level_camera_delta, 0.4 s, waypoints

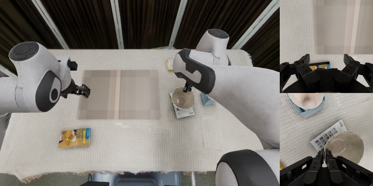R 226 742 303, -9 97 -21, -37 -23 -90, 5. L -283 649 233, 0 100 0, 100 0 0, 85. Camera 842, -1 94 35, 100 1 0

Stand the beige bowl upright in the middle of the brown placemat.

R346487521500527500495 L500500500500500500501
